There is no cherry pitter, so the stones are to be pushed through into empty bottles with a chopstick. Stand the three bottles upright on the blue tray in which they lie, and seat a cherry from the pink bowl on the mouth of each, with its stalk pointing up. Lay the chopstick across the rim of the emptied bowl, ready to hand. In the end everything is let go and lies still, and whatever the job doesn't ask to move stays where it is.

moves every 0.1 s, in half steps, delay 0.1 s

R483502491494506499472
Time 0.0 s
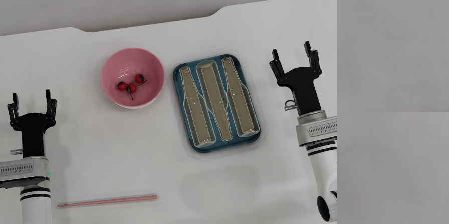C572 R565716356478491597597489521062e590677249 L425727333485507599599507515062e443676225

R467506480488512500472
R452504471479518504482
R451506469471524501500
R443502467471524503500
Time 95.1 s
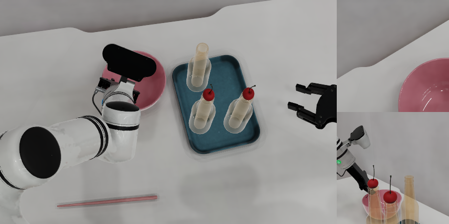C572 R562710326415531543546500589035e609639282 L469733338486584553592531475022e456621274

L480502431503486496500
L484510440501488496500e469512494
L484516442501486496500
L482520442503480494500
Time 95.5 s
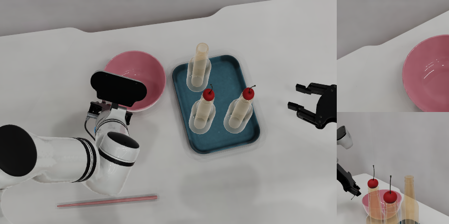C572 R562710326415531543546500589035e609639282 L466734328484583553594529484022e451621273

L484530442503480494500
L490536452503480494500
L494538464503480494500
L497536473505478495500
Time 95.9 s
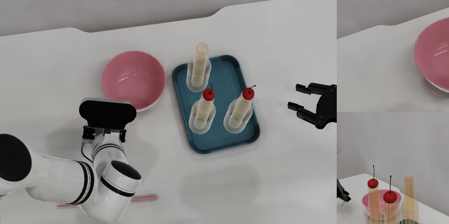C572 R562710326415531543546500589035e609639282 L462739318479582553597525500022e449628272

L497532481507478493500
L499532484505480493500
L498528489505478493500
L499526492505478493500
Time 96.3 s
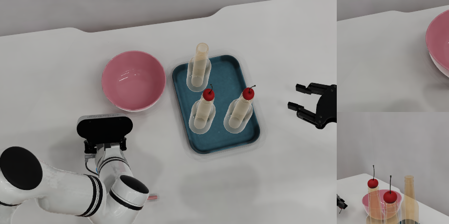C572 R562710326415531543546500589035e609639282 L462746314475581553597520516022e450636270

L499524492505484497500
L499524492502490498500
L501522494
L501518494
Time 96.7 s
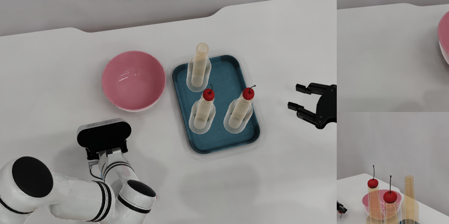C572 R562710326415531543546500589035e609639282 L461750313471580553595517526022e452642268

L501516492
L501516494e498520489
L501518494e498520489
L501518494
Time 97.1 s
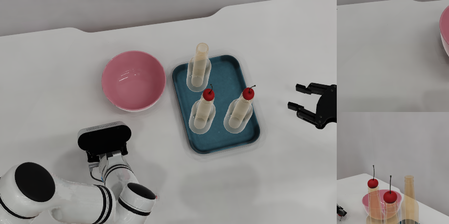C572 R562710326415531543546500589035e609639282 L461753313471580553595517526022e452645266

L501512494
L501506496
hold
hold
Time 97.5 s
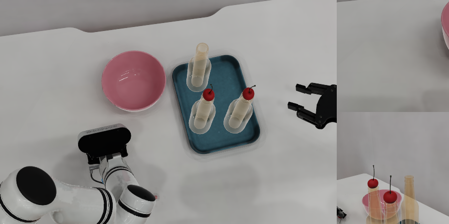C572 R562710326415531543546500589035e609639282 L461755312471580552595517527022e452647266

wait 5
L500500500500500500517
L500498500500500500517
L503494496486496498512
L503492494472492495500
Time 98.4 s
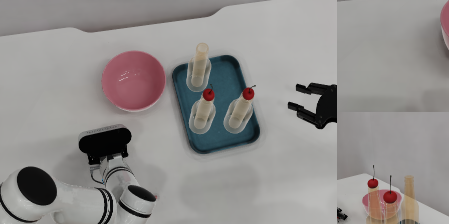C572 R562710326415531543546500589035e609639282 L461755311471581550595517526037e452646266

L505484505471490493500
L505482507471490493500
L506484503471488491500
L505486505471486491500
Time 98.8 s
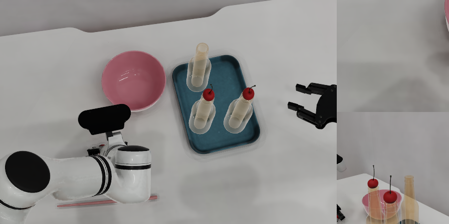C572 R562710326415531543546500589035e609639282 L462753309473593526594520526038e453639269

L506490503469486492500
L506494501469486494500
L506498499476516498500
L504500501484546501500
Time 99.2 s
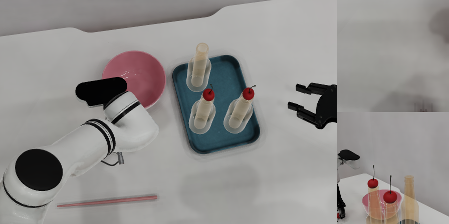C572 R562710326415531543546500589035e609639282 L463752310475597507595523523038e457639270

L502500498479578504500
L502500498475596506500
L504500499475600506500
L504498499475602506500e493510495
